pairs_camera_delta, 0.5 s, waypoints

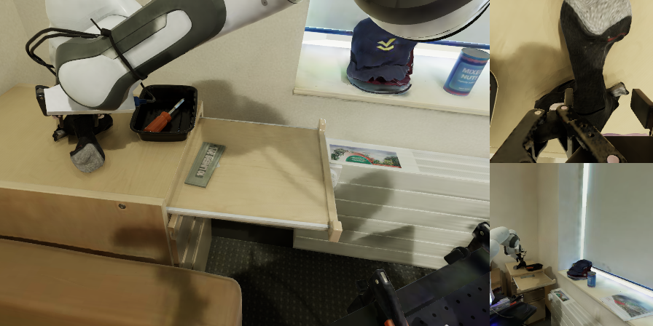R -355 -88 682, -40 52 75, -85 11 -52, 61. Camera 483, 5 -74 -67

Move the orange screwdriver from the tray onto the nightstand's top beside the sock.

position x=+78 y=-48 z=-10 rotation rx=-9.3 ry=+17.8 rz=+10.9 grip=-14
